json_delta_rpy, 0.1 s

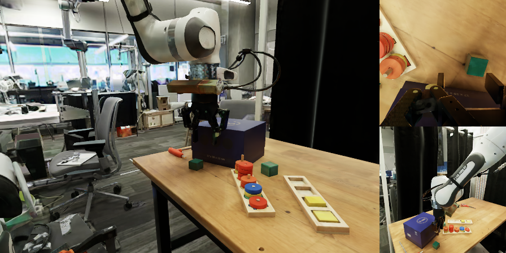R 514 149 94, 0 1 -100, -36 93 1, 53. Camera 73 -311 269, 63 75 -20, 76 -65 -3

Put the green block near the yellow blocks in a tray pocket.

{"arm": {"position": {"x": -1.1, "y": 6.5, "z": -5.8}, "rotation": {"roll": -0.1, "pitch": 0.1, "yaw": -1.4}, "grip": 0.66}}
